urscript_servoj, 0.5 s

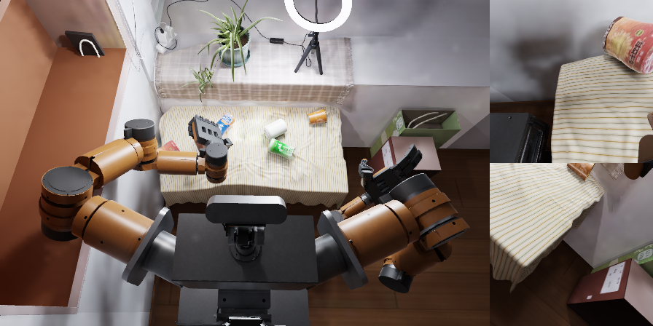R joints 85 -98 55 69 -105 -126 -44, 339 -550 206, 78 -1 -63, -1 100 -2, 150, tips -94 -46 167, -184 -207 116, -161 -231 111, -37 -90 44, -19 -109 34. L joints -147 -96 -17 65 20 -101 123, 465 202 97, -24 41 -88, 75 65 10, 63, tips -92 67 154, -119 141 145, -94 161 146, -37 91 42, -19 109 34. Camera -221 3 1391, 42 0 -91, 1 -100 1
servoj([1.4853, -1.7040, 0.9586, 1.2096, -1.8321, -2.1958, -0.7765]) # right
rq_move(0) # right
set_thumb([-0.094, -0.046, 0.167]) # right
set_index([-0.184, -0.207, 0.116]) # right
set_middle([-0.161, -0.231, 0.111]) # right
set_ring([-0.037, -0.090, 0.044]) # right
set_little([-0.019, -0.109, 0.034]) # right
servoj([-2.5616, -1.6834, -0.3026, 1.1391, 0.3515, -1.7710, 2.1539]) # left
rq_move(149) # left
set_thumb([-0.092, 0.067, 0.154]) # left
set_index([-0.119, 0.141, 0.145]) # left
set_middle([-0.094, 0.161, 0.146]) # left
set_ring([-0.037, 0.091, 0.042]) # left
set_little([-0.019, 0.109, 0.034]) # left

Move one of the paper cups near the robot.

set_middle([-0.160, -0.231, 0.112]) # right
servoj([-2.5458, -1.7293, -0.0633, 1.2617, 0.3833, -1.5090, 2.2779]) # left
rq_move(152) # left
set_thumb([-0.093, 0.067, 0.154]) # left
set_index([-0.118, 0.140, 0.144]) # left
set_little([-0.019, 0.109, 0.035]) # left
